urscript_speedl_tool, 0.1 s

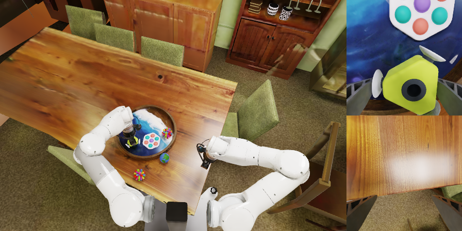R 200 1187 450, -4 98 17, 48 -13 87, 81. L -282 1237 609, 1 100 1, 40 0 -92, 75. Camera 1319, 0 84 54, 100 0 0

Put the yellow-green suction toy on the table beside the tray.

speedl(in_tool([0.000, 0.000, 0.000, 0.00, 0.00, 0.00]), a=5) # right
rq_move(0) # right
speedl(in_tool([-0.076, 0.010, -0.011, 0.03, -0.07, -0.02]), a=5) # left
rq_move(147) # left
